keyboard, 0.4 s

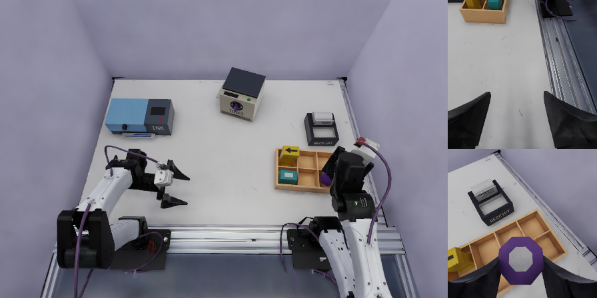R 379 779 350, 47 47 75, 84 3 -54, 58. L -135 841 291, 96 27 -3, -3 0 -100, 81. Camera 957, -1 88 47, 100 1 0

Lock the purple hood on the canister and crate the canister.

R> f12 x41
